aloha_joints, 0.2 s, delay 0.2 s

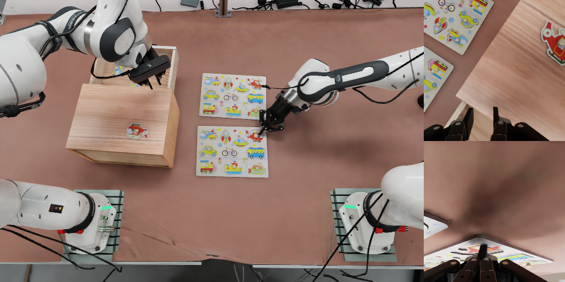R joints -33 60 57 -128 -6 142 69, 323 -153 17, -54 54 -64, -71 -70 1, 0. L joints -7 -4 -22 -125 -8 117 125, 422 255 261, -12 -5 -99, -50 87 2, 30. Camera -52 39 1041, 31 2 -95, 0 -100 -2
[-0.130, -0.062, -0.378, -2.182, -0.145, 2.047, 2.174, 0.34, -0.573, 1.045, 0.998, -2.238, -0.109, 2.481, 1.198, 0.00]

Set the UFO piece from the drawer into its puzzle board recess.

[-0.077, 0.006, -0.316, -2.093, -0.152, 1.972, 2.341, 0.33, -0.528, 1.090, 0.961, -2.195, -0.119, 2.501, 1.188, 0.00]
